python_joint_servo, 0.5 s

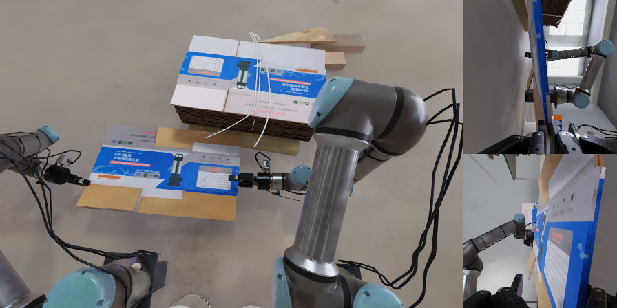R joints 78 -22 120 -103 -13 95, 371 17 94, -1 100 -2, 0 -2 -100, 66. L joints 134 -14 63 -50 -123 -91, 327 608 126, -22 -98 -1, 1 -1 100, 11. Camera 124 -19 999, 38 4 -93, 5 -100 -2
right.servo_j([1.356, -0.389, 2.086, -1.791, -0.227, 1.662])
right.gripper.move(0.066)
left.servo_j([2.344, -0.240, 1.099, -0.872, -2.146, -1.581])
left.gripper.move(0.011)

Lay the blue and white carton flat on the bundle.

left.servo_j([2.347, -0.206, 1.078, -0.887, -2.144, -1.583])
left.gripper.move(0.000)
